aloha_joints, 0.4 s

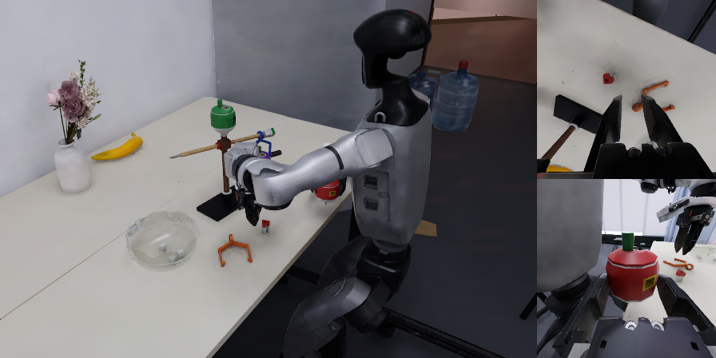R joints -28 -46 63 15 48 -38 71, 138 -17 78, -35 94 -3, 94 35 1, 60. L joints -63 76 -65 -7 7 -35 -70, 225 167 75, -4 -13 -99, -37 92 -11, 26. Camera -264 889 718, 46 -72 -52, -84 -54 0
[-1.094, 1.328, -1.136, -0.117, 0.127, -0.613, -1.225, 0.31, -0.493, -0.807, 1.093, 0.258, 0.838, -0.665, 1.243, 0.70]

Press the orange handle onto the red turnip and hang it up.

[-1.073, 1.339, -1.134, -0.047, 0.279, -0.716, -1.135, 0.31, -0.493, -0.807, 1.093, 0.258, 0.838, -0.665, 1.243, 0.53]
